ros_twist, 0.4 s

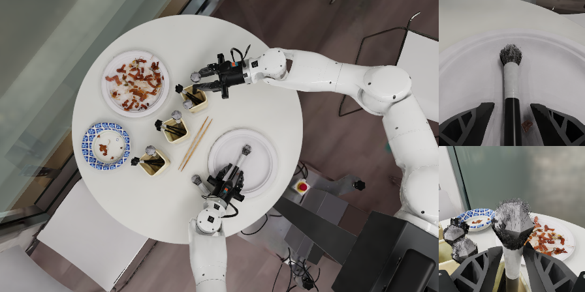R 658 -224 183, 78 57 -26, 57 -81 -8, 18. L 390 -37 22, -1 -80 -60, -100 1 0, 37. Camera 457 -30 1112, 3 -5 -100, -87 -49 0

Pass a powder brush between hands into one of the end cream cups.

right_twist: {linear: {x: -0.001, y: 0.002, z: -0.094}, angular: {x: -0.01, y: 0.00, z: 0.00}}
right_gripper: {position: 0.000}
left_twist: {linear: {x: -0.001, y: -0.009, z: -0.021}, angular: {x: 0.00, y: 0.00, z: 0.00}}
left_gripper: {position: 0.031}
